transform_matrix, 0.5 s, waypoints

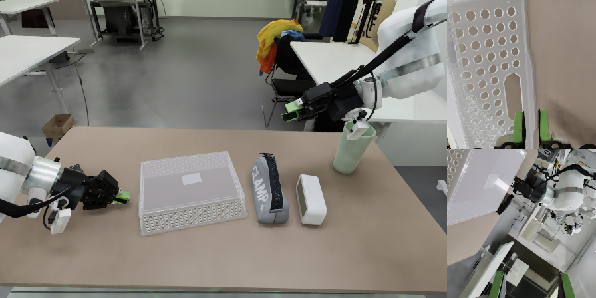R 481 -165 252, -24 94 -26, -52 11 85, 45. L 387 264 29, 19 -79 -58, -13 56 -82, 11. Camera -62 3 566, 78 -1 -62, 0 -100 2
right matrix: -0.821 -0.520 -0.236 0.481 -0.338 0.108 0.935 -0.165 -0.461 0.847 -0.264 0.252; gripper: 0.045
left matrix: -0.974 -0.126 0.189 0.387 -0.227 0.564 -0.794 0.264 -0.006 -0.816 -0.578 0.029; gripper: 0.011

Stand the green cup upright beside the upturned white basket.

right matrix: -0.823 -0.517 -0.234 0.481 -0.335 0.110 0.936 -0.165 -0.458 0.849 -0.264 0.252
left matrix: -0.975 -0.127 0.184 0.387 -0.223 0.565 -0.794 0.264 -0.004 -0.815 -0.579 0.029; gripper: 0.012
